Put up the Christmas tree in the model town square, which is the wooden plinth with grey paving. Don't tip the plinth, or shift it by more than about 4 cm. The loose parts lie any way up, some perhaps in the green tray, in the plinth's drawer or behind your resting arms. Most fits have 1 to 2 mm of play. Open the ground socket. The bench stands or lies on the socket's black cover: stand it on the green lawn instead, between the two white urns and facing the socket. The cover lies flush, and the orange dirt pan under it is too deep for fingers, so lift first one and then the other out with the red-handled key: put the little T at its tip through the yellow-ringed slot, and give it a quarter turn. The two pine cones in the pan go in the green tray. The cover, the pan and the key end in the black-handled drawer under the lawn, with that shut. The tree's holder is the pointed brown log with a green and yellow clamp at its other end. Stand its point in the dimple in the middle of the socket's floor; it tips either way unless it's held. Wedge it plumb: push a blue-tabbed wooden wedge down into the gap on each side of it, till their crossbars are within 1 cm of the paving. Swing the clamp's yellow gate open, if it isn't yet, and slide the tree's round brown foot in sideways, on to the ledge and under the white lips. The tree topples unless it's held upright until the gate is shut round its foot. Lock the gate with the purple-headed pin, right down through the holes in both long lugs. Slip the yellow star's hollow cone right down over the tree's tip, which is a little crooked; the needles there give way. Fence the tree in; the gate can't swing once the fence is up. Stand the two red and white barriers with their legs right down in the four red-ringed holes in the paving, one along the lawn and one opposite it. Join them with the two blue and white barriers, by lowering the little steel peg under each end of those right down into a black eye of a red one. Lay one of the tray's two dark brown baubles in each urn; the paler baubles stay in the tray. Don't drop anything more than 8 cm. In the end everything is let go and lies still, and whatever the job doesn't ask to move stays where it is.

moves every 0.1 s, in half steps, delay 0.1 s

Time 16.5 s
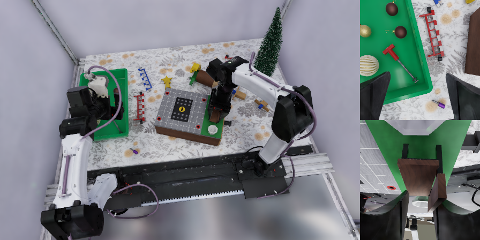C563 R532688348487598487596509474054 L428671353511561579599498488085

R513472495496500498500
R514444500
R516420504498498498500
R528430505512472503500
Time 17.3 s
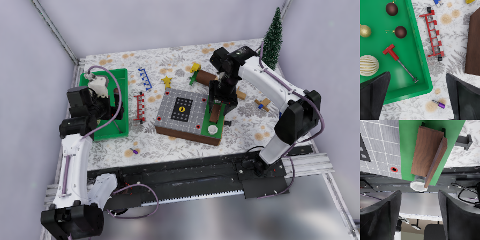C563 R536675349483598497599517501057 L428671353511561579599498488085

R555500511548396518500
R550516518550394518487
R546526524550396518487
R542542521550396518490
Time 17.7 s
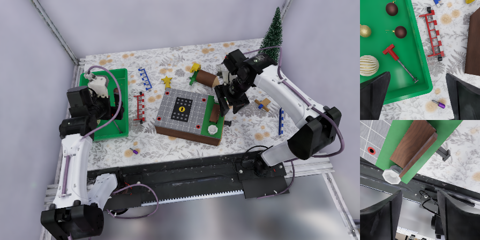C563 R545676348475597508587518547045 L428671353511561579599498488085

R538550521550396518500
R534560516550396520500
R532562516552398520500
R528564515548410520500
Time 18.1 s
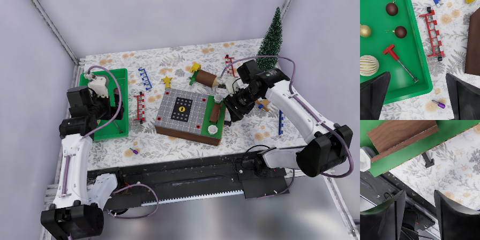C563 R554685348465593513558511581044 L428671353511561579599498488085

R526560517544420519500
R504558519532442516500
R484558518521458513500
R473540511511470509500
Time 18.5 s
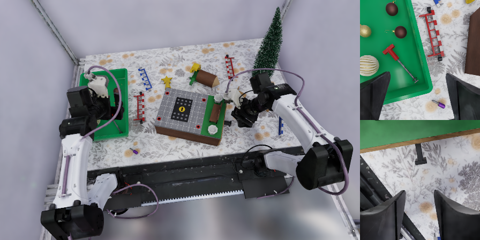C563 R559695348457589515534500594044 L428671353511561579599498488085

R475524503505480509500
R480512502501486510500
R484510498499490510500
R486510496499492508500
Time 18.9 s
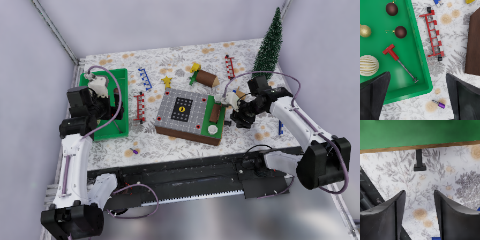C563 R558696349456588515528498596044 L428671353511561579599498488085

R486510496497492508500
R488510497497492508500
R488510497497492508500
R488510497497494508500
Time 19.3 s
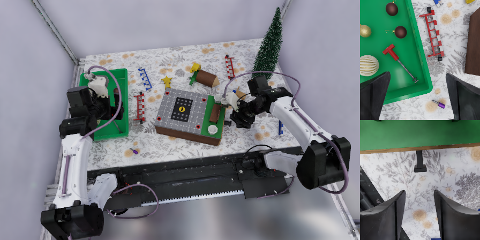C563 R557697349455588514527498596044 L428671353511561579599498488085

R492508497497496506500
R496502500
hold
hold
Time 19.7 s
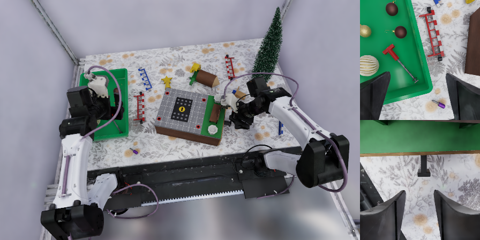C563 R555698348452587512524500597044 L428671353511561579599498488085

R486518514504504500500
R474538529510506501500
R471550525506504499500
R472550517502506498500
